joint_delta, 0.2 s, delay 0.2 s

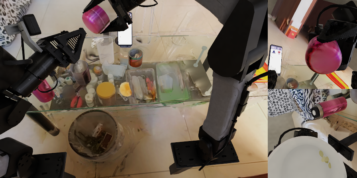R joints 27 110 112 -64 -58 47, 316 44 307, -15 87 -47, -17 -49 -85, 67. L joints -27 49 18 41 11 -32, 273 103 295, 77 -61 16, -60 -63 49, 94. Camera -102 -17 572, 56 -8 -83, -9 -100 3

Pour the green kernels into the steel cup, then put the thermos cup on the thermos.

R515522504513479517459 L488513486534502499501
